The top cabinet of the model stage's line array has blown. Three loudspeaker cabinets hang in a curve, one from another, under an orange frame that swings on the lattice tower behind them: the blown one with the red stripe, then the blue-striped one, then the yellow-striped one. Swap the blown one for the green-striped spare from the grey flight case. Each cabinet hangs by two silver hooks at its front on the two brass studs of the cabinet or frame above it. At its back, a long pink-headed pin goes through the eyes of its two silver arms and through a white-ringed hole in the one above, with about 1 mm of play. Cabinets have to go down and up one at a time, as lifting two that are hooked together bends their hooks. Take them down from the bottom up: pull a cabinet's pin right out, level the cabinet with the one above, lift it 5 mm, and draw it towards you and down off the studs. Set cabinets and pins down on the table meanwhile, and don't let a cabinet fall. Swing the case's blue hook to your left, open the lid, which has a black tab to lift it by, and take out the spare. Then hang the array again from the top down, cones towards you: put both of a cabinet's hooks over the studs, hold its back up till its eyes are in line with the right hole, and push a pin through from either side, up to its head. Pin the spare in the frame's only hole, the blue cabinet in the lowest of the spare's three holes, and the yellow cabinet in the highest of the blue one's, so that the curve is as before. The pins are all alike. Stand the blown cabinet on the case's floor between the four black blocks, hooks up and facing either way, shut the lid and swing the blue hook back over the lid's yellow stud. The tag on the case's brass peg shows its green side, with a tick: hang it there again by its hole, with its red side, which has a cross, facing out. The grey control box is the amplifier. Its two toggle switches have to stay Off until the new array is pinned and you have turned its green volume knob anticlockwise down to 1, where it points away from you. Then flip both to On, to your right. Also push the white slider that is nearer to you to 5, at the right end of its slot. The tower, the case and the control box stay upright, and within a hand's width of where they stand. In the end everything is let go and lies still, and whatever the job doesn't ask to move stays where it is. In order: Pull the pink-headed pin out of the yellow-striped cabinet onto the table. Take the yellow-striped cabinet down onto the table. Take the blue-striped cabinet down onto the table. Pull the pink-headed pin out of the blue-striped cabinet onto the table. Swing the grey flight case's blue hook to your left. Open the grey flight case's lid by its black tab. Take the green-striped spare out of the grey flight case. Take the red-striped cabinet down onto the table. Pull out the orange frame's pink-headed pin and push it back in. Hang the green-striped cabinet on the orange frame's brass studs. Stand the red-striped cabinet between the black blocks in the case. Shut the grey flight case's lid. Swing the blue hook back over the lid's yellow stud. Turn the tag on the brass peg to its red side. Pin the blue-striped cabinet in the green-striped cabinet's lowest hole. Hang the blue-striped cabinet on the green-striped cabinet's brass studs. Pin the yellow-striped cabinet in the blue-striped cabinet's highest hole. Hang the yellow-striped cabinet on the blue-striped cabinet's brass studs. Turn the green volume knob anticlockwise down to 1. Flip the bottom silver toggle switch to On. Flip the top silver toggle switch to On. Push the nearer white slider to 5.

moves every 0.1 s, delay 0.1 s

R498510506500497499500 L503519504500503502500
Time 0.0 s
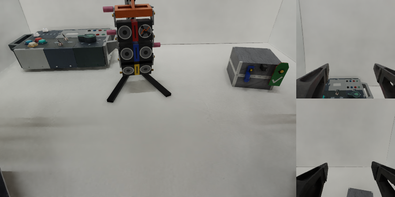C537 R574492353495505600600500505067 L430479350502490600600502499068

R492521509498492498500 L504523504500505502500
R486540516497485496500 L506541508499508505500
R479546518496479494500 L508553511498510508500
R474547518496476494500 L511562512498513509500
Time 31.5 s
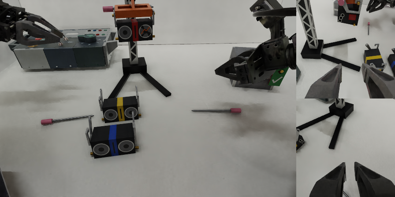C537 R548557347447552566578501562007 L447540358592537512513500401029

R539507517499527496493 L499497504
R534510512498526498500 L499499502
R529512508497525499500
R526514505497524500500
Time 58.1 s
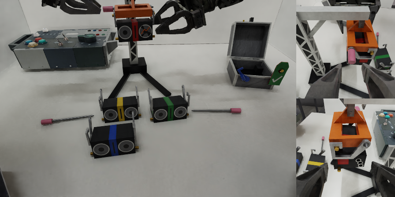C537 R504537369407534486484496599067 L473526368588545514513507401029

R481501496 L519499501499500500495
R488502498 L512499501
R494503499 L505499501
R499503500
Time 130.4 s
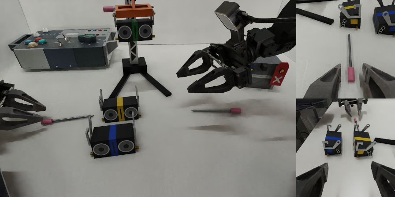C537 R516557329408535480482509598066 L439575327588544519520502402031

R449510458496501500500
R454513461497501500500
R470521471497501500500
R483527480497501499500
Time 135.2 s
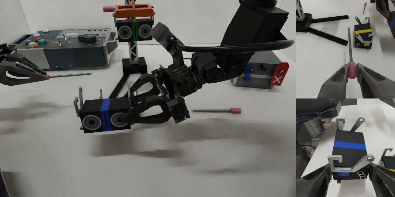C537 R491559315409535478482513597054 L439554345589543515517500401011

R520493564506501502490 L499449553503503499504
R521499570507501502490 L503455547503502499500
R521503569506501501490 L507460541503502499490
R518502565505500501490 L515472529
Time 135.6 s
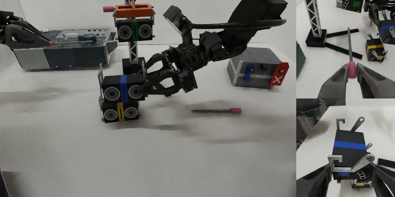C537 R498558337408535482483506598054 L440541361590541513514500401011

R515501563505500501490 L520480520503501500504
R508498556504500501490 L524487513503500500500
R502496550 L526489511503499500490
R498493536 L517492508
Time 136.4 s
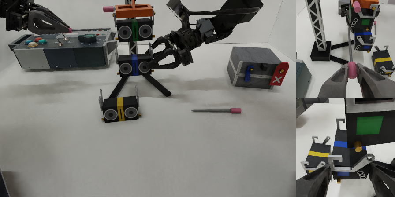C537 R500559361408536482482503598054 L450537366590541512512502401011

R501490508 L499493502501499500504
R501491508 L499494502
R501490508 L499496502501499500490
R501490508 L499498502
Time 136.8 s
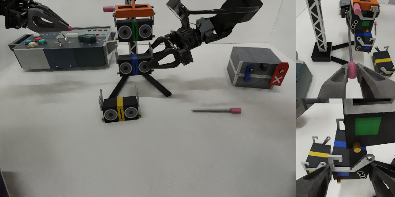C537 R500558361409536482481503598054 L450536366590541513513502401011

R501490508 L500499501500500500504
R501492506
R501493505
R500495503 L500500500500500500490
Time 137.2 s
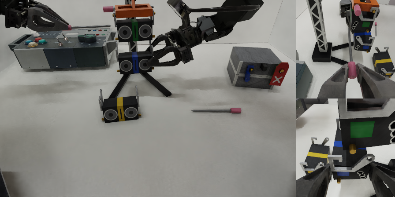C537 R500557363408535483482502598054 L450536367590541513513502401011

R500497501
R499498500 L500500501500500500504
hold
hold
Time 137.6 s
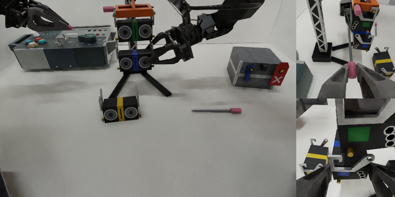C537 R500556363408535483482501598054 L450536367590541513513502401011

L499500500500500500490
hold
R502501500500498500490 L500500500500500500504
R503500501500496500490
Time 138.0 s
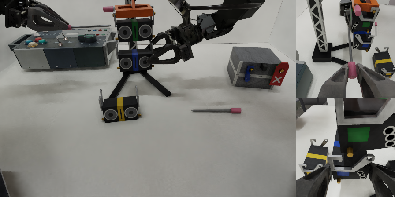C537 R500556363408535483482501598054 L450536367590541513513502401011

R504501501500496500490
R503503501 L500501500500500500490
R502505500
R502506499 L500500500500500500504
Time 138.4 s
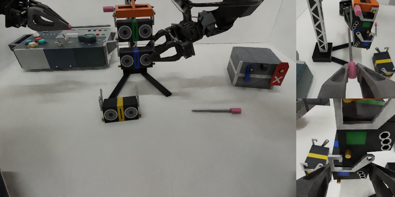C537 R500554364408535480479500598054 L450536367590541513513502401011

R501506499
R501506499
R501506499 L500500500500500500490
R501504499
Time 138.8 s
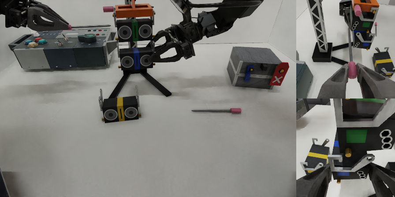C537 R501555363408535480479501598054 L450536367590541513513502401011

R501502500 L499501500500500500504
hold
hold
L500500500500500500490
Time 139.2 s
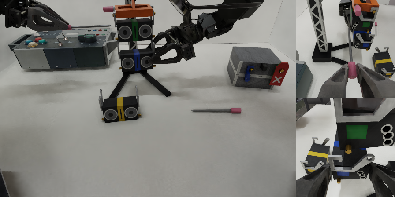C537 R501556363409535480479501598054 L450536367590541513513502401011

hold
R499498500 L506500501500501499504
R499498500 L513499502
R500496500 L518500501
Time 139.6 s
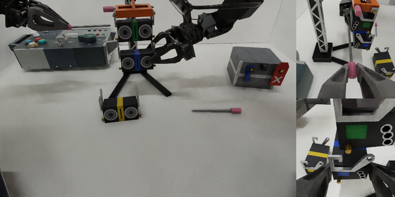C537 R501556364409535480479501598054 L450535367590541513514503401011

R500493500 L521501500500501499490
R499490500 L518500498
R499488501 L514500496500501499504
R499488501 L509501496
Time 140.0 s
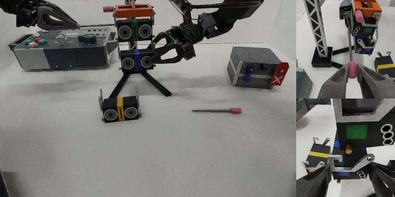C537 R501555363409535479479502598054 L455536368591540513513503401011

R499490500 L506500496
R499492500 L504499497500500500490
R500492501 L504499496
R499493500 L504499496500501500504
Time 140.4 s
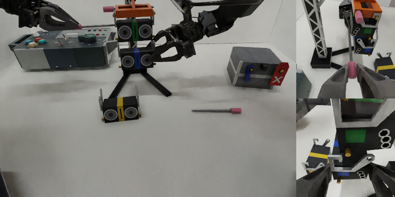C537 R501555363409535479479502598054 L456536368590540513513503401011

R499493500 L504500496
R500495500 L504500497
R500498500 L502500498500500500490
hold
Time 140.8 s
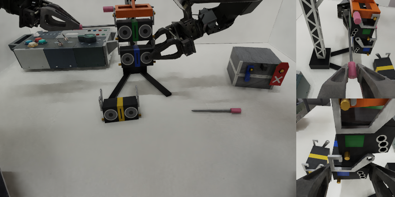C537 R501553364409535480479501598054 L457536367591540512512502401011

L500500501500500500504
hold
L500499501500500500490
R500496499
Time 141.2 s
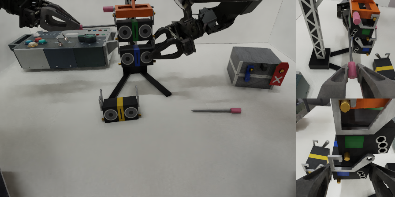C537 R501553364408535480479501598054 L457536367591540512513502401011

R500493498 L500500500500500500504
R500490498
R501490498 L500500500500500500490
R501494498
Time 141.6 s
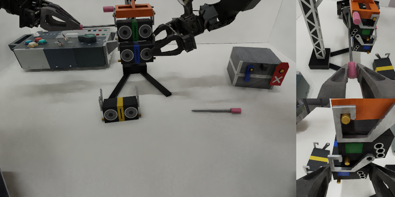C537 R501550364408535480479501598054 L457536367591540512513502401011

R500498499 L500499501501500500504
R499501502
R499501507 L499500501500500500490
R499501511
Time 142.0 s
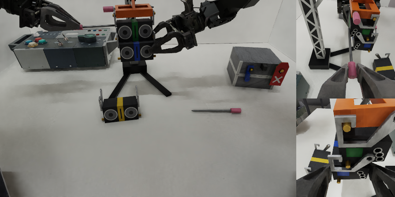C537 R501549364408535480479501598054 L457536367591540512513502401011

R498502512 L500500500500500500504
R498503509
R498504507 L499500500500500500490
R499503505
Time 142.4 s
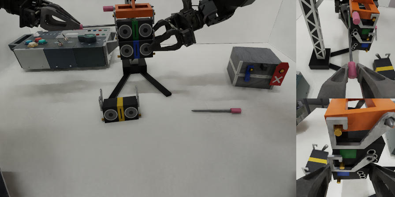C537 R500548366409535479478501598054 L457536367591540513513502401011

R499503505 L499500500500500500504
R499503504
R499503504 L499500500500500500490
R499502503
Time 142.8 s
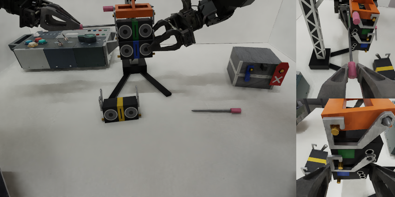C537 R500549366409535479478501598054 L457536367591540513513503401011

R499501503 L500500500500500500504
hold
L500500500500500500490
hold
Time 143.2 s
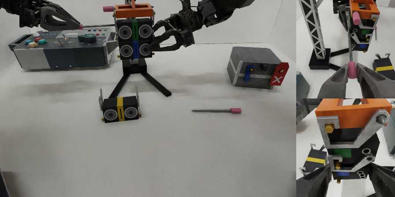C537 R500549367409535480479501598054 L457536367591540512512503401011

L500500500500500500504
R501502500
R500504500502500500490 L500500500500500500490
R501505501 L488501498
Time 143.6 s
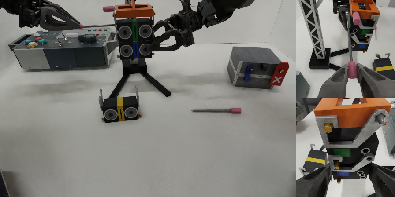C537 R500549367408535480479501598054 L457536367591540512512503401011

R501507500503500500490 L477500497500500500504
R501505501 L480504494
R500504500 L488508494500499501490
R501503498 L499511493
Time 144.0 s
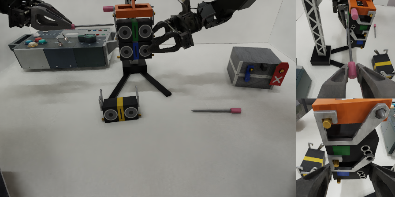C537 R500550368408535481480499598054 L452535366591541513512504401011

R501503498 L503514491499498501504
R501503498 L502511493
R501503498 L501506496499499500490
R501503498 L501503497
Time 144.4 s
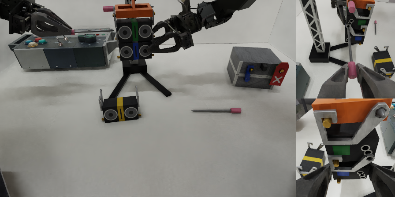C537 R500550368408535481479498598054 L452538364590542514513505401011

R501502498 L501502498499499499504
R501503497 L501502498
R501501498 L501502497498499499490
R501501498 L500502498
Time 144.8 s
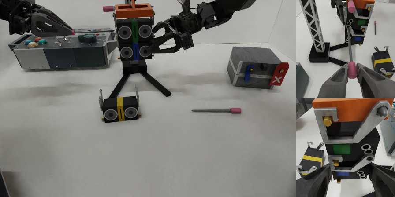C537 R500551368408535481479498598054 L452538364590541514513504401011

L500501499499500500504
hold
L500501500499500500490
hold
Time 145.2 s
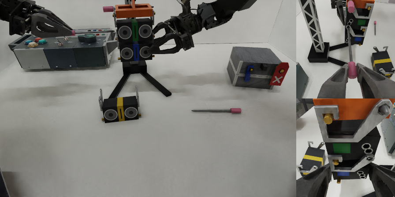C537 R500551368408535481479498598054 L452538364590541514513504401011

L501501499500500500504
L502501500
L504501500500500500490
L506500500
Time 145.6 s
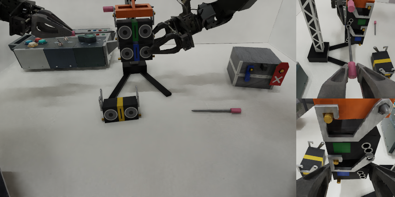C537 R500551368408535481479498598054 L452539364590541514514504401011

L507500500500500500504
L508500500
L508499500500501500490
R499500500 L509498501
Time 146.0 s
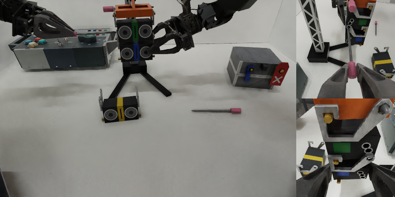C537 R500551368408535481479498598054 L454539364590542514514503401011

R498500500 L510498501500501500504
L510498501
L510498501501501500490
L511498501
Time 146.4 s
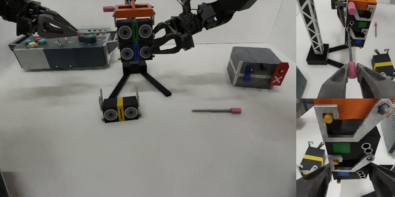C537 R500551368408535481479498598054 L456539364590541514514503401011

L511498500500501500504
L511498500
L510498501501500500490
L510498501
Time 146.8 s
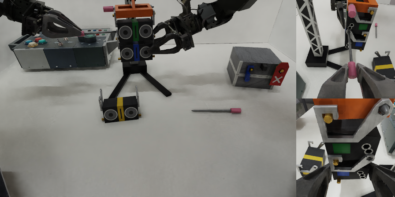C537 R500551368408535481479498598054 L458539365590541514514503401011

L510497501501501500504
L511497501
L510498501501501501490
L510498501
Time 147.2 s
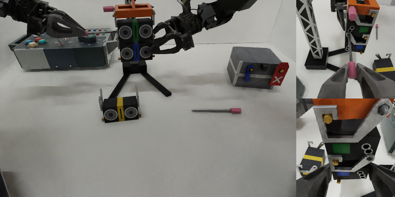C537 R500551368408535481479498598054 L461539365590541514514503401011

L511497501501501500504
L510498500
L512498500500501500490
L513498500
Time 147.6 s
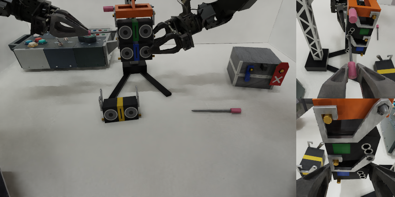C537 R500551368408535482480498598054 L462539366590541515515504401011

L513498500500501500504
L513497500
L512498500501501500490
L513497500
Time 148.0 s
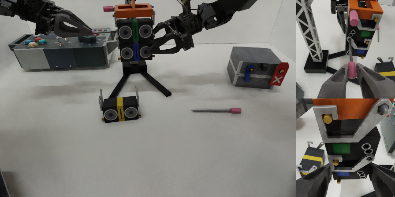C537 R500551368408535481480498598054 L465539366590542515515503401011

L513497500501502500504
L513497500
L512497500500502500490
L513497500
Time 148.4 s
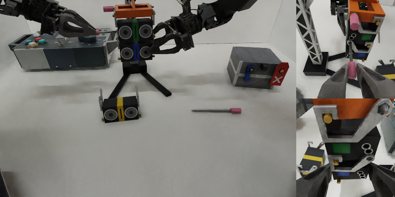C537 R500551368408535481479498598054 L467539366590542515515503401011

L513497500501502500504
L514497500
L515497500501502500490
L515497500
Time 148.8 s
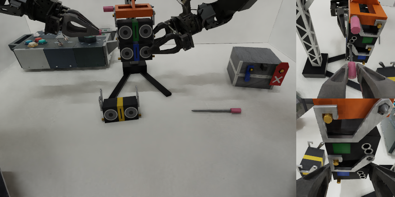C537 R500551368408535481479498598054 L469539367590542515515503401011

L512497500501502500504
L513497500
L515497500501502500490
L515497500
